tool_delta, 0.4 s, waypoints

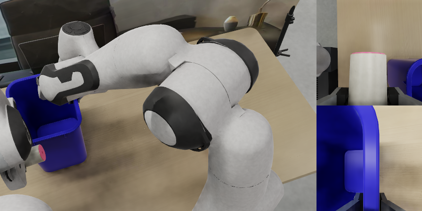R -258 884 633, -20 98 -7, 93 22 31, 5. L -335 787 388, 0 100 0, -30 0 95, 42. Camera 1098, 0 82 57, 100 0 0

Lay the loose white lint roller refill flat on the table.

R507498500500500501495 L500500500500500500458
